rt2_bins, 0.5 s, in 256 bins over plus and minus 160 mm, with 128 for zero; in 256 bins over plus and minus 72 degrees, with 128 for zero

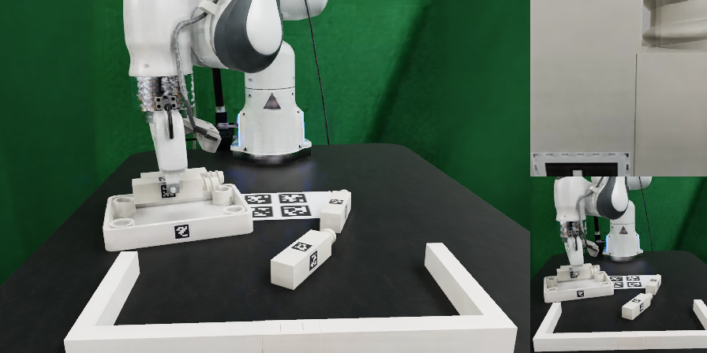R 348 -188 72, -1 0 -100, 98 18 -1, 58. Camera 1018 -99 274, -95 8 -29, 9 100 -2

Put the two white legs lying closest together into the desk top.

0 128 127 100 128 128 128 200
